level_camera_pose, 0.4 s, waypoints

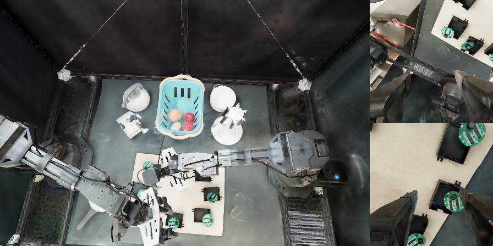R -46 863 115, -24 97 -1, -38 -8 92, 55. L -28 706 -52, 53 81 -26, -20 42 89, 57. Camera 959, 1 94 34, 100 -1 0
R489716279476597499462492592055 L493676237553581474480542589057

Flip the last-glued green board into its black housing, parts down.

R474717284486599499465496594054 L500671235563572470478554581057
